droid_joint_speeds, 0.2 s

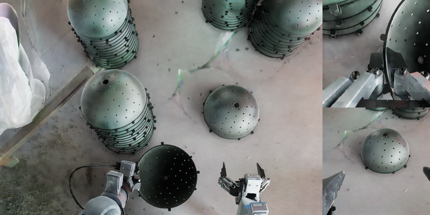R joints -113 71 28 123 12 -15 2, 302 -207 234, 80 14 -58, 17 -99 -1, 101. L joints 99 -68 -4 -109 -35 24 -27, 236 112 94, 53 -15 -83, -3 -99 16, 6. Camera 145 10 1332, 25 5 -97, 19 -98 0

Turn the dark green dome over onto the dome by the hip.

[-0.06, -0.05, 0.11, 0.05, 0.21, 0.00, -0.15, 0.39, 0.06, 0.01, -0.01, -0.09, -0.01, 0.01, 0.00, 1.00]
